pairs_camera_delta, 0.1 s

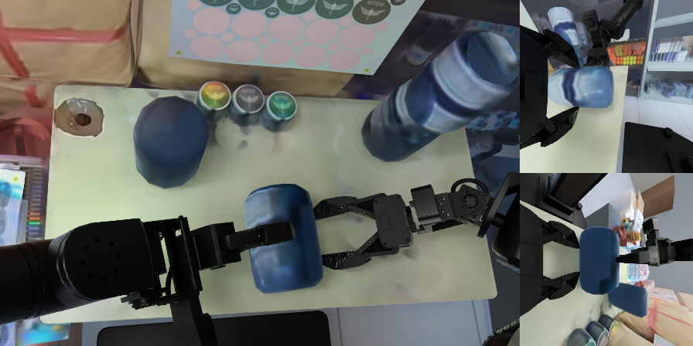R 85 110 847, -93 23 30, -14 -95 28, 59. L 21 102 795, 66 -1 75, -72 29 64, 92. Camera 844, 23 -30 -93

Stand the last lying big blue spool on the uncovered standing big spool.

R: position x=-9 y=-11 z=-42 rotation rx=+0.8 ry=-3.6 rz=+0.3 grip=-1 | L: position x=+17 y=-5 z=-25 rotation rx=-0.1 ry=+1.7 rz=+0.5 grip=-1
